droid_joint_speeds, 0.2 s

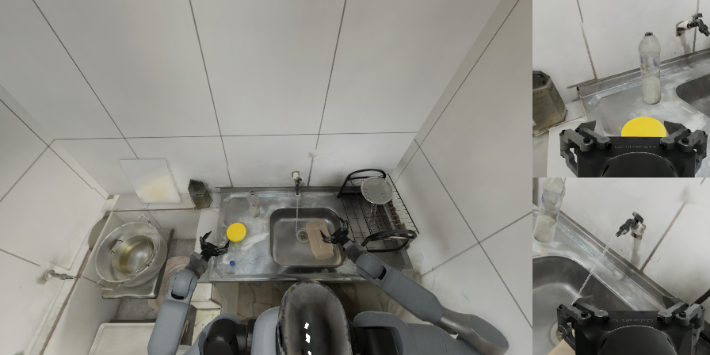R joints -69 11 12 134 48 -24 16, 490 -208 152, 87 33 -37, 47 -76 44, 102. L joints 117 -44 -73 -131 -45 29 17, 437 326 136, 87 -31 -40, -38 -91 -13, 102. Camera -55 77 1184, 63 2 -77, 0 -100 -2

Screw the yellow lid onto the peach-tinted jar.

[-0.01, -0.49, -0.05, 0.00, -0.33, 0.13, -0.41, 0.00, 0.10, 0.34, 0.08, 0.10, -0.02, -0.09, -0.08, 0.00]
